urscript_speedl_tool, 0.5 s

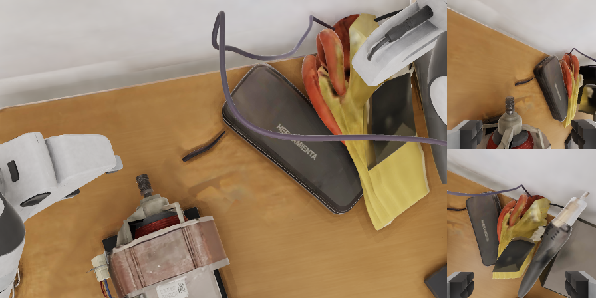R 222 605 248, 2 100 -2, 83 -1 56, 78. L -169 727 114, 61 76 22, 72 -64 26, 77. Camera 913, 0 98 20, 100 0 0

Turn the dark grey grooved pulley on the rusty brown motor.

speedl(in_tool([0.000, 0.000, 0.000, 0.00, 0.00, 0.00]), a=5) # right
rq_move(0) # right
speedl(in_tool([0.001, 0.000, 0.000, 0.00, 0.00, 0.00]), a=5) # left
rq_move(0) # left
